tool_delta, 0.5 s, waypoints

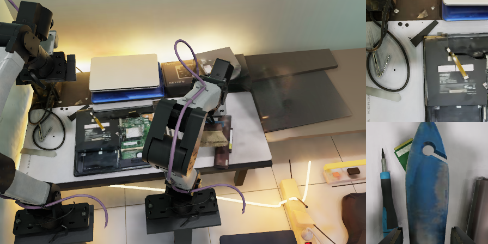R 73 853 661, -5 89 45, 100 2 7, 30. L -332 655 616, -6 89 44, 99 1 11, 90. Camera 952, 0 81 59, 100 0 0

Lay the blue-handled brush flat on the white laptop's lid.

R635344562527504444470
